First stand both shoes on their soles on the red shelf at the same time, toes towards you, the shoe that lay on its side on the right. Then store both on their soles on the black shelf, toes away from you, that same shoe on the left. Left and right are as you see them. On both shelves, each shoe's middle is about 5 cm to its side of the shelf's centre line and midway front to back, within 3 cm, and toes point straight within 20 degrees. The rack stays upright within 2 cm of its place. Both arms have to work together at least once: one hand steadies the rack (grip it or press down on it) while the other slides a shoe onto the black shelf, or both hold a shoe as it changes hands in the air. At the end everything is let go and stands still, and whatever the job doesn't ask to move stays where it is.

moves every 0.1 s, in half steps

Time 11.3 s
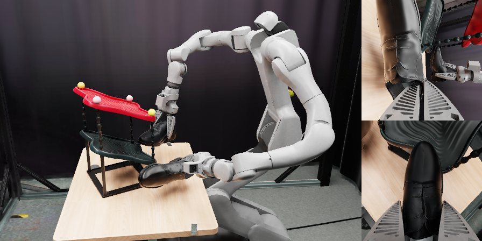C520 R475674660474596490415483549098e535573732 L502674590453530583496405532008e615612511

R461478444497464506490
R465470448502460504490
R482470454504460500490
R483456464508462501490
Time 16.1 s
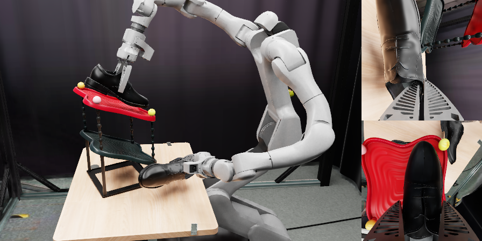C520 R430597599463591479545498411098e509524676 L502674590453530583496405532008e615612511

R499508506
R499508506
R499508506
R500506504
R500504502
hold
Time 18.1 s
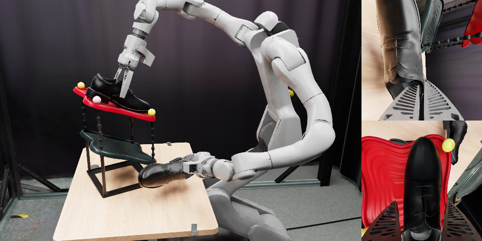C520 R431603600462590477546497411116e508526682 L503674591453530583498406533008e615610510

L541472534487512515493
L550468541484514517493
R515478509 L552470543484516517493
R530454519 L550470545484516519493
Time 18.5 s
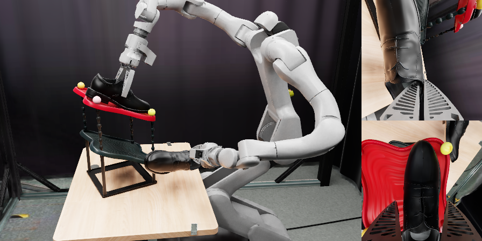C520 R433601601463590477546497411116e509525684 L511667598458533584512410542008e622606509

R530446521 L542472542486516519493
R533454533500498504500 L542468544488516519493
R538460546500496504500 L542466544486516519493
R532464543500496504500e522490560 L538468540488516517493
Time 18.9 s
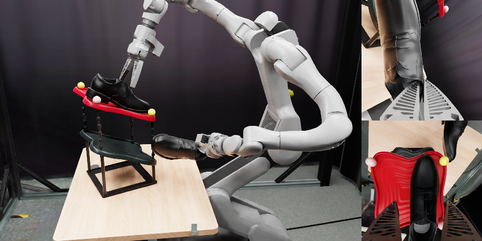C520 R441593608462590477548498412116e514519693 L520661607463536586528416547008e626602508

R515490550499496506500e516510562 L531472535488516517493
R510518559499494506500 L527470535486514519493
R504528569501494506500 L527466537488516519493
R500518540 L516482524493510511493
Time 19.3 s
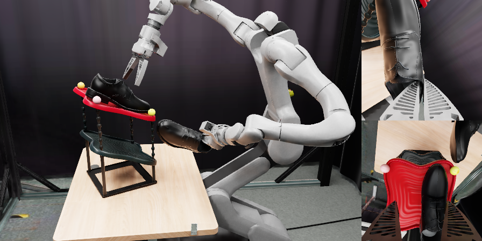C520 R443595618459588476552501414116e517522704 L525655614467538586541423550008e627600507

R496524540500496504500 L504482520493510513493
R491538551502494504500 L498476526490512517493
R492544560502494502500 L495468532488514521493
R496530538 L494478520491510515493
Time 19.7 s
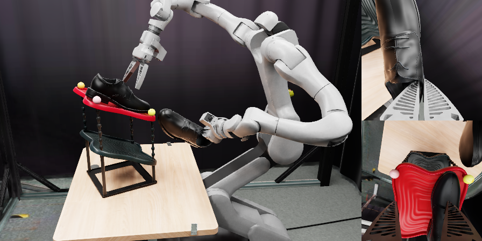C520 R441600628458587476554503416116e519527712 L526651619469540586552431550008e624599505

R498530540502494502500e507540531 L484480517493510515493
R493536552502492502500e511548535 L474478518490512517493
R496550564502492498500 L468472519488514521493
R498534542 L479484510491510515493
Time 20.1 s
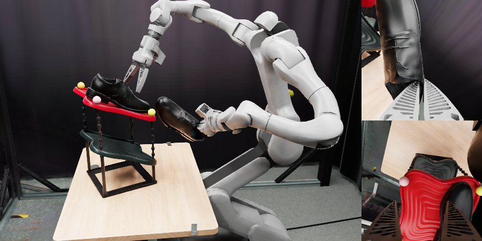C520 R440607638458587475559505419116e522535720 L520645623471540587564441549008e615601503

R502530542502494498460 L477488510489510513493
R501534552504492498460 L471484513486512517493
R502544564504492498460 L462474515486514521493
R502530542502494498464 L475486508491510513493
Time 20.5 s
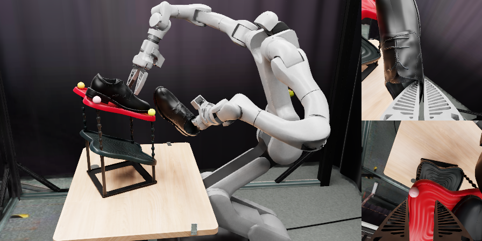C520 R440614648460588475563506422054e525540724 L515639627473542587574451547008e604601501

R510534541502494496473 L470488503489508515493
R511540549505490494493 L465484509486510517493
R516548560507490493500e520516522 L455478508486512521493
R510532539504494496500e517502516 L466486501489508515493
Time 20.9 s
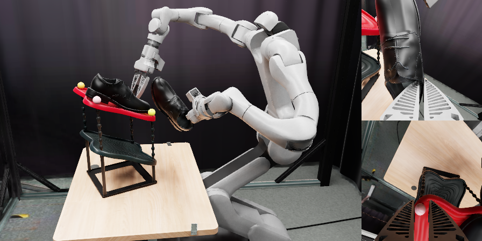C520 R443622657465591476568506427035e528544728 L508635630474543586582463544008e593601501

R513526535502494496500 L468486501489508515493
R512530543504490496500 L463484507486510517493
R521546554507490493500 L453476508486510521493
R521538536505494492500 L464484501489506515493
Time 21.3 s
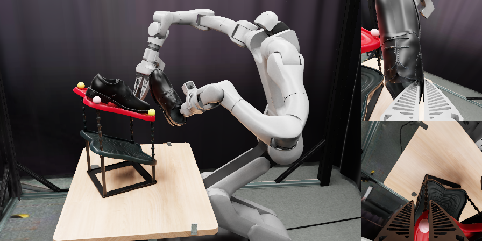C520 R445628665470592476572506431035e531546731 L502630632474546585588475540008e582600501

R521536536505494492500 L466484501489506515493
R526542547507492493500e521498514 L461482506486510517493
R533548555507492491500e525498516 L453472508486510521493
R505512529502494498500 L462480500489506515493
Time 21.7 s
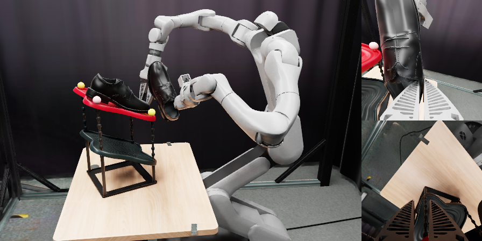C520 R452637675477595479576504435035e535547733 L496625635475548584593488535008e571597501

R509512527502494498500 L464482501489506515493
R524526542505492494500 L459480504486508517493
R531532549507492493500 L451470507484508521493
R517516530504494496500e517490508 L462478500489504515493
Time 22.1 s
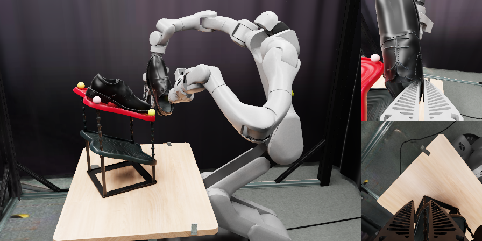C520 R458644683484597482579502439035e538548735 L490620638474551582596500530008e560592503

R517512528502496498500e519486510 L458472502486508519493e445456505
R515506534502494498500 L447468509480512524493e424440513
R509502527 L447458505484508523493
R514506523502496498500 L445450507484506523493
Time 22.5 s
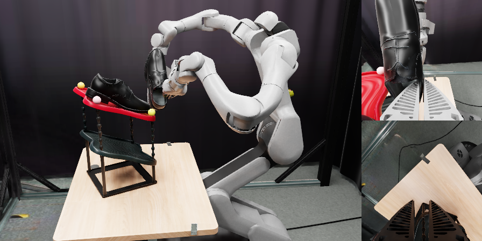C520 R462646690487598484581501441035e542547737 L483615641474556579597515521008e549584505

R523514532504494496500 L443458509478510524493
R514508521 L454466502484506519493
R510504517502498500500e514486505 L448460501482504520493
R518510524502498498500e519484508 L443462505474508524493
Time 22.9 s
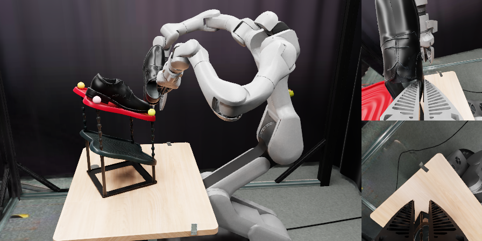C520 R468650695491599486581499442035e544547739 L477611643473561574595527513008e540575509

R508498519502496502500 L434454502469508529493
R506500519502496502500 L428454497469506529493
R509504515 L432462494467504527493
R507502513502498500500e508484503 L432464492465504527493
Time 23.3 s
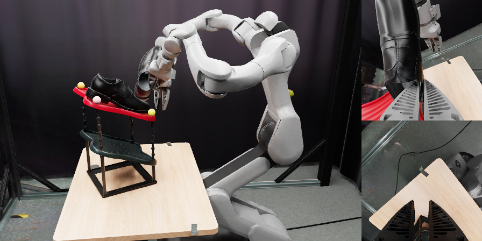C520 R471652699492599487582499443035e548547740 L467606644467571562590544497008e529557517

R503500506e502476500 L435466490465502527493
R490490501 L435466490467502527493
R490492499 L437470488467502527493
R494496499 L437468486467502527493
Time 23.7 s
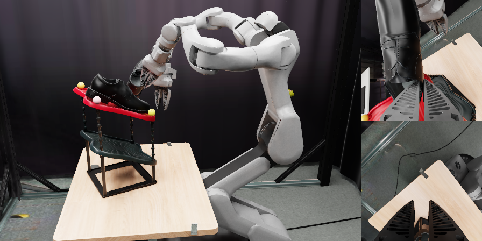C520 R472652700492599488583500444035e549544740 L455604642456579543580556479008e523538529

R494498499e498484498 L441468486467504525493
R494498497e496482498 L441466488467506527493
R486492499 L443464487467510527493
R492496499 L443464485467512525493
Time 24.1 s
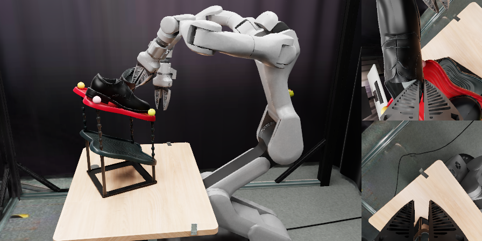C520 R472652700492599488583500444035e548543740 L445602638446580526570560461008e523525539

R496498500 L440462478468512523493
L438464476468514523493
L436462472468516521493
L437460468468518519493
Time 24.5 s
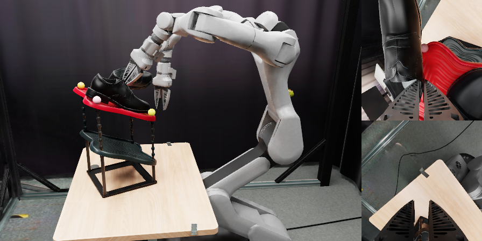C520 R471652700492599488583500444035e548543740 L435599631439578513558556441008e525516546

L437456462466518519493e523450528
L440456458466518515493e523450530
L441444462467518513493
L443446460467518509493
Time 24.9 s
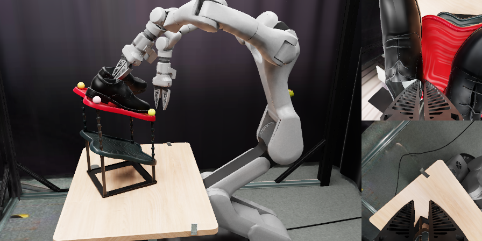C520 R471652700492599488583500444035e549542740 L425594623435576504547545424008e528509551

L464464475479512506493
L470468477480508504493
L468470473476508502493e516474544
L466468473478508504493e518472546
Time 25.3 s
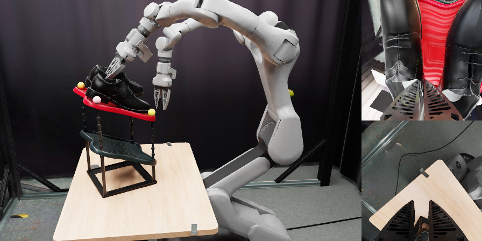C520 R471652700492599488583500444035e549542740 L419590615435575495541529413008e530505557

L479470492487506505493
L482478494486504501493
L483486486482504498493
L483488486482504498493
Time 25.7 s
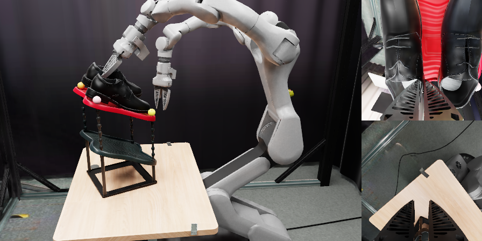C520 R471652700492599488583500444035e549542740 L416587613435576489538519409008e531503564

L483488488484504500493e512492547
L485490491488502501493e514490546
L486482499486504501493
L484488498480504498493
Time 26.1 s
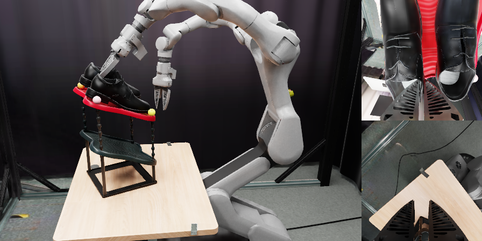C520 R471652700492599488583500444035e549542740 L414586611437575482537509407008e532504573

L487498493476502498493
L488500495480502498493e504520563
L492498497490502501493e506508539
L493488505
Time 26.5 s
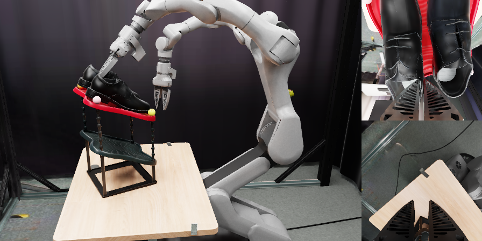C520 R471652700492599488583500444035e549542740 L413587610438574475535498407008e532507582

L496488504
L494492499
L494492499
L494494499
L494494499
L496494498
L496496498
L496496500
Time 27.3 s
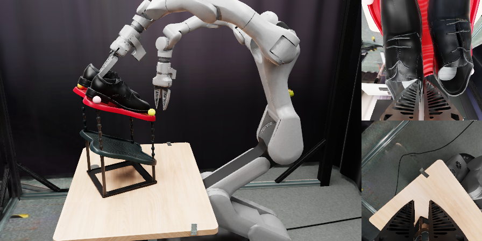C520 R471652700492599488583500444035e549542740 L413586610437574475535498406008e533506582

L496498498
L496498498
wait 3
L500512500504498496493
L500524500507496493493
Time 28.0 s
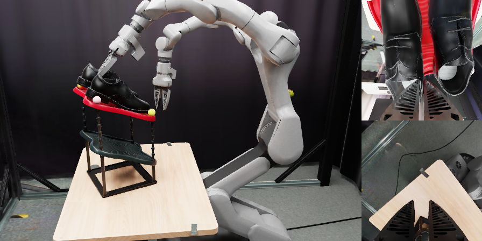C520 R471652700492599488583500444035e549542740 L412587610438574475537500407007e532507582

L504532502505498492493
L510534505501502494493
L511524507500504496521
L508512505500502496521e505498509
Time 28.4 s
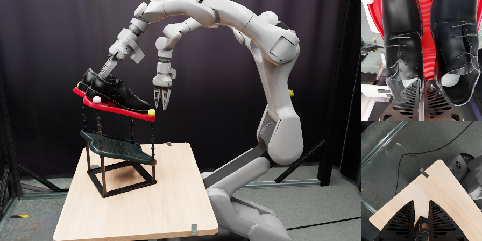C520 R471652700492599488583500444035e549542740 L412591610439576476537500407017e531509582

L502504500500500498517e505498511
L505502509
L509506509
L509508507
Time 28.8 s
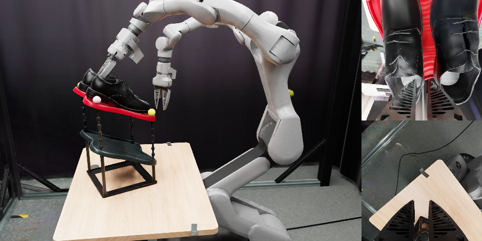C520 R471652700492599488583500444035e549542740 L411590609439576476538501407025e532508583

L508506505
L527480511
L544452518
L553444509500498504540
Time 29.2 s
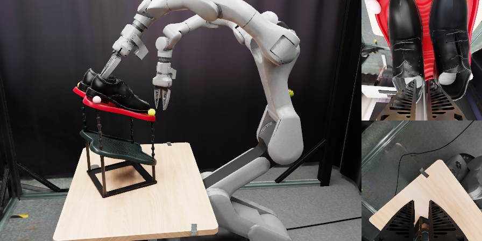C520 R471652700492599488583500444035e549542740 L418586613440577477536500407034e535504582

L558454500499496510540
L555458495499494512540e559440496
L553480489497492514540e559448510
L554496483494490518534
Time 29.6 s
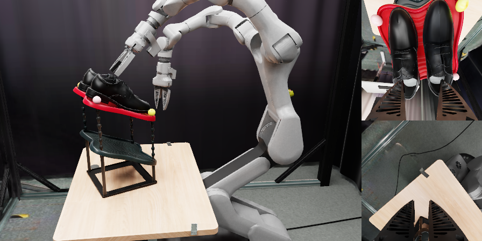C520 R471652700492599488583500444035e549542740 L429582612437573474538500407088e544494581

L558510483495490516518
L538504485497492512506
L525512486499494510500
L519520488499494510500e522494524
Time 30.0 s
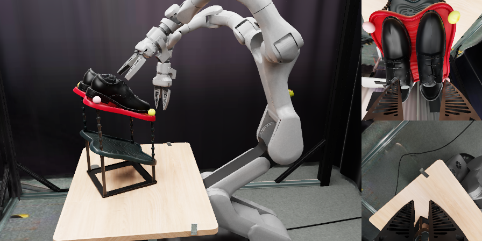C520 R471652700492599488583500444035e549542740 L439587609433567469542500409104e551489582

L517520488497494508500e519498530
L511510489497494510500
L509510489499496508500
L507508491499496506500
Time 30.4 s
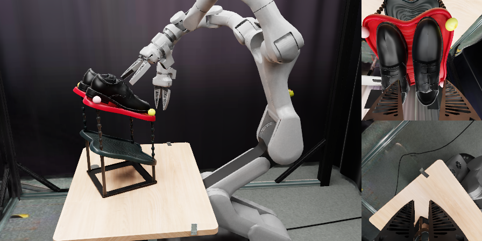C520 R471652700492599488583500444035e549542740 L442590608431564466544500410104e553489586

L503506490499496506500
L503504492500496504500
L503504492
L503504492499496506500
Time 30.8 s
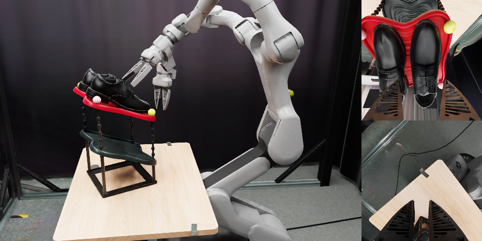C520 R471652700492599488583500444036e549542740 L444592607431563465545500411104e554490588

L503504492499496506500
L500500496
L498496498
L496496498
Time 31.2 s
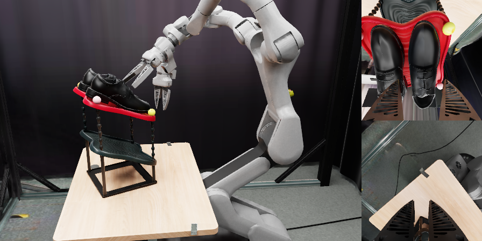C520 R471652700492599488583500444036e549542740 L445593606430562464546499411104e554490589

L496496498
L496496498
L496496498
L498496498
hold
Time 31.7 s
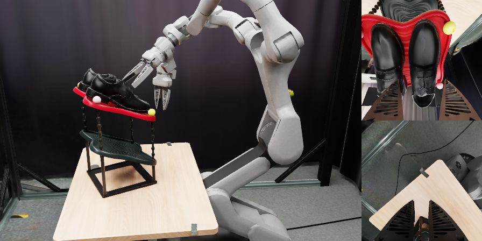C520 R471652700492599488583500444036e549542740 L444593606430561463546500411104e554490589

hold
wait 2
L485516491502500496500
L472532481505500494500
L466542479503502494500
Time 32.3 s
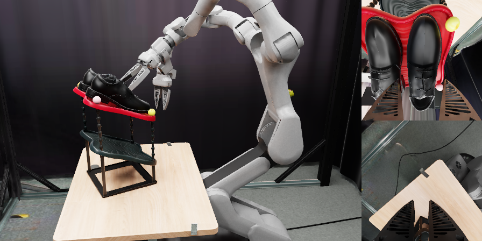C520 R471652700492599488583500444036e549542740 L440595603431562464548502412104e551492587

L465546485500504496500
L465546485
L469544487e457530484
L480532494e465522483
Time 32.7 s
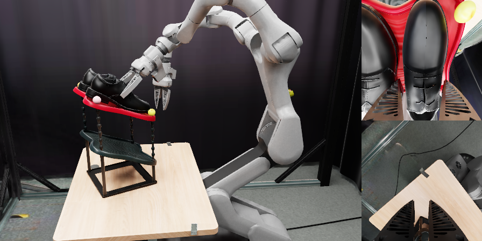C520 R471652700492599488583500444036e549542740 L433602600430563465547502412104e544496585

L496520496498500496460
L500506500498500498460
L500504504498502498460
L500504504498502498460
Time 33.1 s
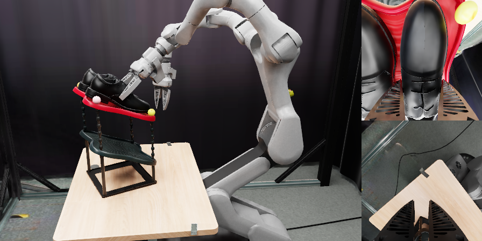C520 R471652700492599488583500444036e549542740 L433603599431563464548502412093e543497584

L500504502498502498460
L502470502
L502436502
L498444502
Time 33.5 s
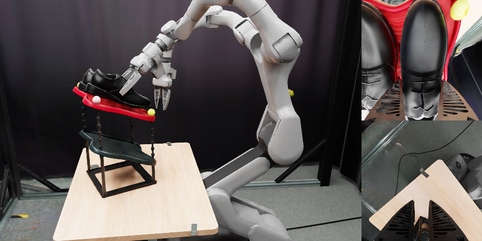C520 R471652700492599488583500444036e549542740 L433597599432564464547501412093e544495583

L496476500
hold
hold
hold
R511496473500490498500 L524496504501512494490
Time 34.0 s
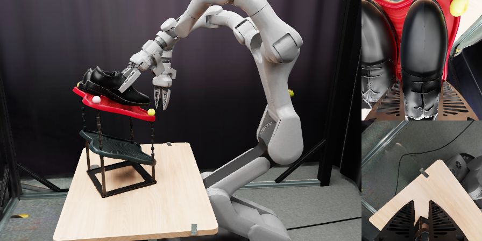C520 R472652700492599488583500445036e548542740 L433596600432564465546501411093e546493582

R519492444498480498500 L545494508499522490490
R525492430498478498500 L551490509499524490490
R532492433498480498500 L547492509499524492490
R536490435498478498500 L548496507499526492490
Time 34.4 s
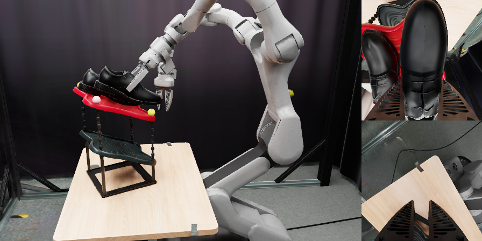C520 R475650688494599486589499455036e546539738 L442596601432568474533498406093e551487575

R536488439498478498500 L546500506497526492490
R536484437498480500500 L546502504497524494490
R538482435496480502500 L550504503499526494490
R536484441496480502500 L550504501499526494490e527482444
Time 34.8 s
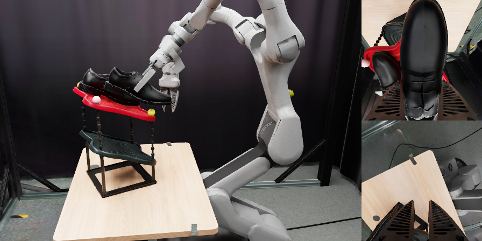C520 R484647674497599483595498470036e544537737 L453597602432572487512494401093e559481565

R536482441496480502500 L558506501499528492490e530484437
R538482439496480502500 L568512506499534492490
R526488462498486502500 L548508505499522494490
R525490464496486502500 L547510511499524494490
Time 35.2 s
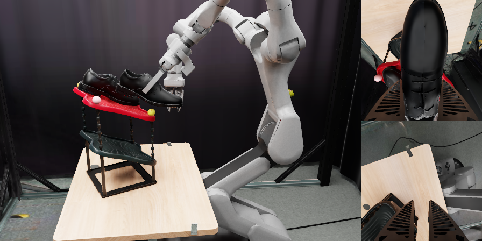C520 R490644665498598481598498481036e544535736 L464599603434575499493493400093e564479554

R530486455496484504500 L557518517499534494490
R533484451496482504500 L566528520499538492490
R534484455496484504500 L562530528501538494490
R532486459496484504500 L557534532501538494490e499512452
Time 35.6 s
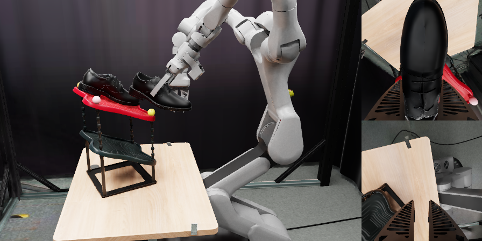C520 R497642656499598478600500492036e544534736 L475604608439578516467493406093e567479547

R530486461496486502500 L555538531499538494490e488516455
R525488466496488502500 L549550535501538492490
R523490470496488502500 L543558536501538490490
R521492474496490502500 L533564537501538492490
